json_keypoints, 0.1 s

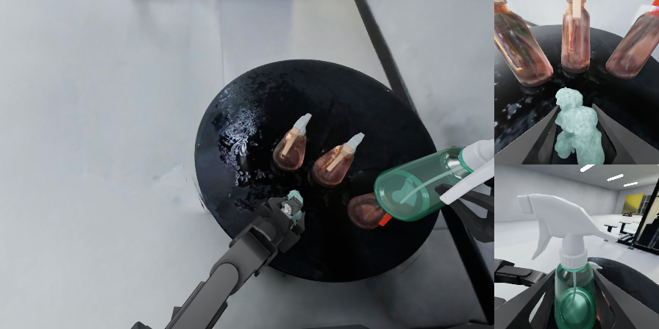R 459 -132 337, 57 82 -6, 82 -57 0, 52. L 496 -13 37, 59 -67 -46, -75 -66 1, 49. Camera 372 117 573, 41 -5 -91, -6 -100 3
{"right": {"points": [390.5, -230.6, 344.2, 428.9, -111.5, 337.2, 488.4, -152.7, 336.9]}, "left": {"points": [425.5, 67.1, 91.6, 470.1, -35.8, 36.9, 521.6, 9.5, 36.5]}}

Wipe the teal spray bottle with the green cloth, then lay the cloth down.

{"right": {"points": [390.5, -230.6, 344.3, 436.4, -116.7, 337.1, 480.9, -147.5, 336.9]}, "left": {"points": [425.4, 58.9, 81.1, 478.6, -35.0, 25.0, 508.8, -9.5, 24.8]}}
